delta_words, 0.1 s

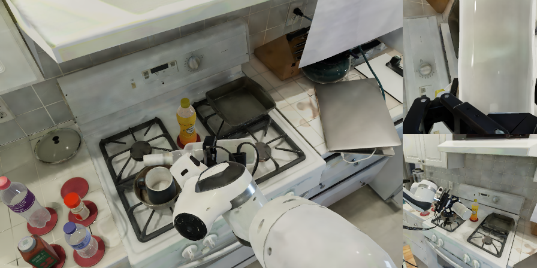R 38 749 508, 18 51 84, 5 85 -52, 81. Camera 959, 0 79 61, 100 0 0

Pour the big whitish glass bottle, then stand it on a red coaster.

R left 22 up 18 away 2 tipnear 3 tipleft 13 close 40
